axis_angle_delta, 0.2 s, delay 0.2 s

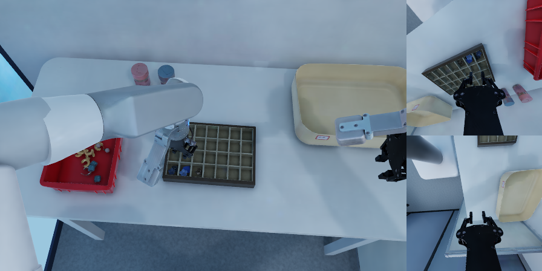R 383 -294 269, 0 -1 -100, 100 2 0, 29. L 455 126 92, 5 1 -100, 39 92 2, 24. Camera 122 37 862, 45 4 -89, 9 -100 0

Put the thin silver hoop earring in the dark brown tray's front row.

right position: 0.0 0.0 0.0; rotation: -0.53 0.68 0.50 0.1; gripper: 3.0
left position: 1.6 12.4 1.6; rotation: 0.39 -0.92 -0.10 3.5; gripper: 2.4
